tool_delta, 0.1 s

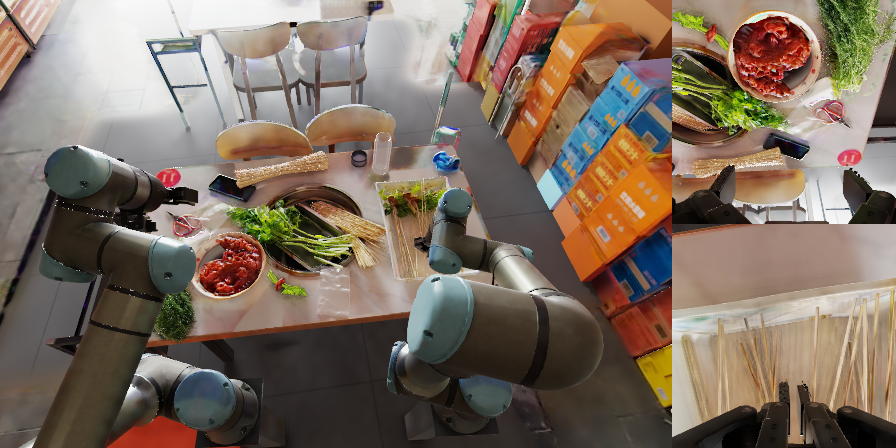R 271 997 564, 0 99 12, -100 0 4, 9. L -384 640 504, -3 87 50, -100 -1 -4, 88. Camera 1067, -2 83 56, 100 3 0

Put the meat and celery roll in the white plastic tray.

R500500500500500500501
